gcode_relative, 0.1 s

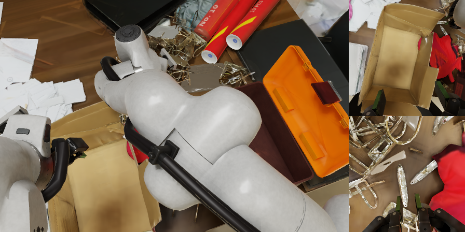R 665 -116 77, 3 -8 -100, -95 -32 0, 26. L 360 137 381, 29 -14 -95, 35 -90 24, 88. Camera 73 -13 1049, 44 -15 -89, -33 -94 0

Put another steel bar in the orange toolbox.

T1 G91 G1 X0.8 Y2.5 Z-2.6
T2 G91 G1 X0.0 Y0.0 Z0.0 A0.0 B0.0 C0.0 S87.2
